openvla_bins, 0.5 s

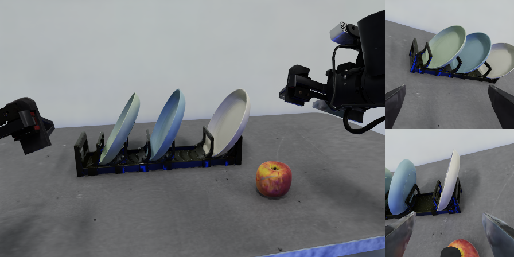R 195 -51 548, -36 4 93, 92 20 35, 74. L -236 14 415, 18 -11 98, 92 -33 -21, 90. Camera 314, 0 -96 -29

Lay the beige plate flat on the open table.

86 119 192 89 221 72 123 128 128 128 128 128 128 255
